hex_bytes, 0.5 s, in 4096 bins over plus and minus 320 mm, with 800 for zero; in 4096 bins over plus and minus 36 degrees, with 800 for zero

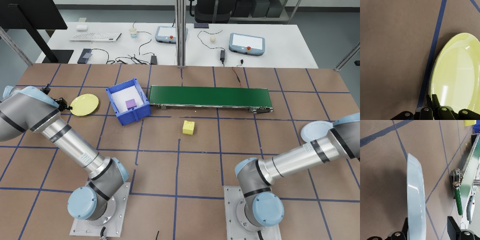R 850 906 479, -71 54 44, -46 -84 29, 50. L -729 1003 703, 62 76 20, 72 -65 24, 5. Camera 1028, -1 85 52, 100 1 0

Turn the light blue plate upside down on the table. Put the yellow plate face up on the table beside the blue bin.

7FE75E81B92C7F47F86DA8048077F4800800808C56
